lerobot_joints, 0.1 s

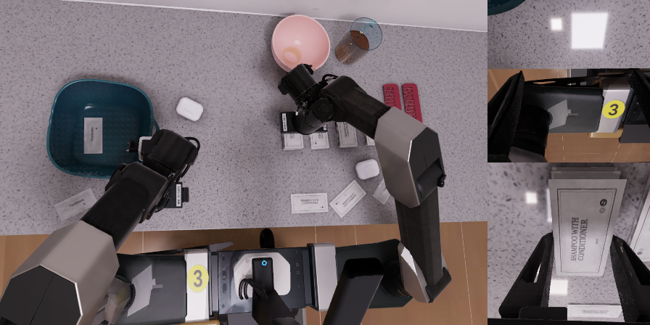R joints 36 136 -110 56 -4 34, 347 -82 36, 0 -1 -100, 4 -100 1, 46. L joints -30 88 -54 49 4 -29, 186 240 123, 1 0 -100, 1 -100 0, 93. Camera 152 197 857, 14 -18 -97, -2 -98 18
{"right_j1.pos": 36.5, "right_j2.pos": 135.9, "right_j3.pos": -110.0, "right_j4.pos": 56.2, "right_j5.pos": -3.9, "right_j6.pos": 33.9, "right_grip.pos": 48, "left_j1.pos": -29.6, "left_j2.pos": 88.0, "left_j3.pos": -53.6, "left_j4.pos": 48.6, "left_j5.pos": 4.1, "left_j6.pos": -29.2, "left_grip.pos": 98}

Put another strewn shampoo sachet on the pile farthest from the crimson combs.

{"right_j1.pos": 36.3, "right_j2.pos": 136.3, "right_j3.pos": -109.2, "right_j4.pos": 55.3, "right_j5.pos": -3.9, "right_j6.pos": 33.7, "right_grip.pos": 37, "left_j1.pos": -29.6, "left_j2.pos": 88.0, "left_j3.pos": -53.6, "left_j4.pos": 48.6, "left_j5.pos": 4.1, "left_j6.pos": -29.2, "left_grip.pos": 99}
